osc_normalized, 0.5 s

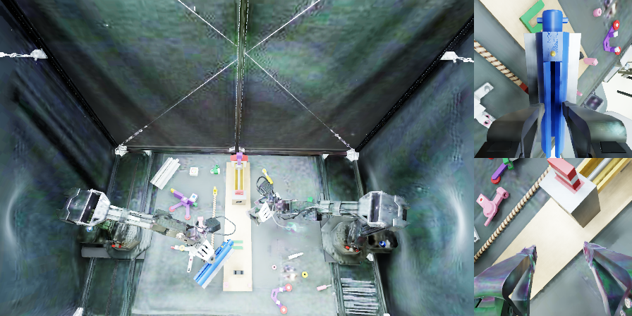R 112 -73 110, 19 69 -70, 71 -58 -39, 50. L -100 99 122, -30 -44 -84, -55 -64 53, 21. Camera -208 17 1216, 45 -1 -89, 2 -100 2

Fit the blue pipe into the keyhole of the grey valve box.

[-0.023, -0.057, -0.024, 0.151, -0.139, 0.054, -0.69, 0.125, -0.100, -0.024, -0.062, 0.052, 0.203, 1.00]
